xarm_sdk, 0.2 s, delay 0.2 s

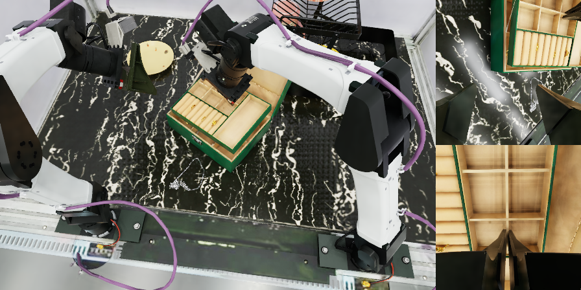R 322 31 108, 29 21 -93, 83 -55 13, 3. L 305 244 147, 39 -67 -63, -45 -73 51, 76. Camera -121 8 679, 47 6 -88, 12 -99 0
right.set_servo_cartesian([321.7, 30.7, 108.1, 171.8, -19.7, 59.3])
right.set_gripper_position(27)
left.set_servo_cartesian([304.7, 244.0, 146.8, 141.2, -36.3, -6.2])
left.set_gripper_position(773)

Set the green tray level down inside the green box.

right.set_servo_cartesian([317.3, 40.6, 99.3, 172.3, -19.0, 59.5])
right.set_gripper_position(0)
left.set_gripper_position(774)
